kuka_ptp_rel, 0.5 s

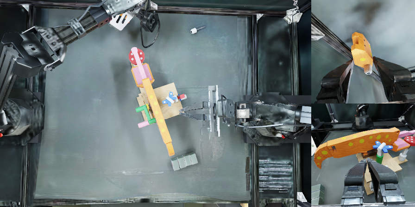R joints -11 -22 69 -22 -35 18, 21 -113 179, -4 97 -24, 100 3 -4, 0. L joints 39 47 -37 17 89 63, 377 106 60, 15 32 -94, -89 45 2, 39. Camera 10 10 846, 5 -6 -100, 1 -100 6

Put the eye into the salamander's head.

L: PTP_REL {A1 0.01, A2 -0.69, A3 -3.13, A4 0.04, A5 3.56, A6 1.19}
L: GRIP(0.0)
